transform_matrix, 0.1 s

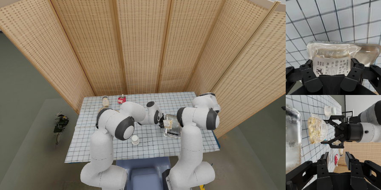R 480 -318 195, -1 95 -30, 4 30 95, 35. L 434 -179 93, -8 -45 -89, 99 -16 -2, 67. Camera -69 43 1153, 63 -2 -78, -1 -100 1
right matrix: -0.999 0.040 -0.011 0.480 0.002 0.300 0.954 -0.318 0.041 0.953 -0.300 0.195; gripper: 0.035
left matrix: 0.132 0.988 -0.084 0.434 0.882 -0.155 -0.445 -0.179 -0.453 -0.015 -0.892 0.093; gripper: 0.067

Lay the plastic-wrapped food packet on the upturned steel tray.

right matrix: -0.999 0.042 -0.010 0.480 0.003 0.299 0.954 -0.318 0.043 0.953 -0.299 0.195
left matrix: 0.167 0.983 -0.082 0.428 0.882 -0.186 -0.433 -0.219 -0.441 0.000 -0.898 0.095; gripper: 0.027
